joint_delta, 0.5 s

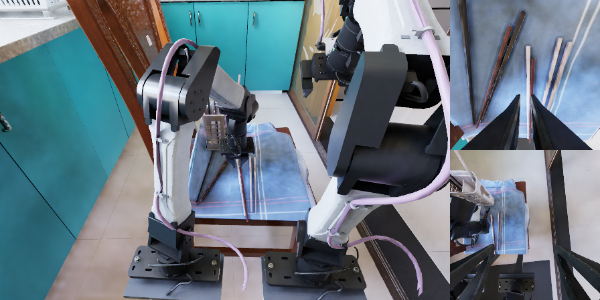R joints -12 74 92 -79 -6 -11, 279 -191 323, 49 0 -87, 1 -100 1, 90. L joints -23 107 68 -44 -3 -29, 326 20 53, 12 0 -99, 11 -99 1, 15. Camera -240 1 556, 78 8 -62, 7 -100 -4

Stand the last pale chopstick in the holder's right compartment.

L501524501507502500501
